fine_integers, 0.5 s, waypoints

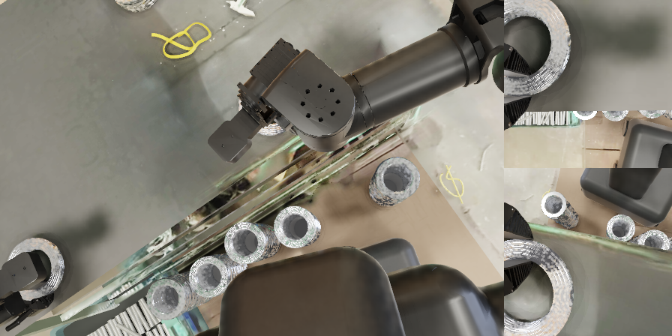R 370 -33 29, 0 0 -100, 89 46 0, 23. L 214 512 30, 0 0 -100, -97 -23 0, 23. Camera 147 -58 853, 19 14 -97, -30 -94 -19
36972,-3302,2906,-16289,-26810,20,2265,21411,51243,3005,24627,-19450,39,2268

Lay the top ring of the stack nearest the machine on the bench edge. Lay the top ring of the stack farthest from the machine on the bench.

37003,-3368,1915,-16300,-26799,40,56,21331,51202,1884,24607,-19453,-9,0
